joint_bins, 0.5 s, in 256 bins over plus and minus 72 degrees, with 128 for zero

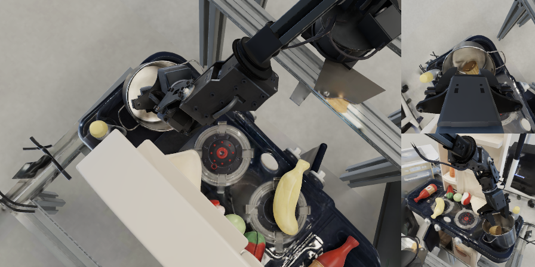R joints -12 1 38 -29 50 130, 239 -120 82, -3 -39 -92, -82 53 -20, 33. Camera 321 13 751, -11 -10 -99, -66 75 0

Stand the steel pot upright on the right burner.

120 133 114 130 133 160 153
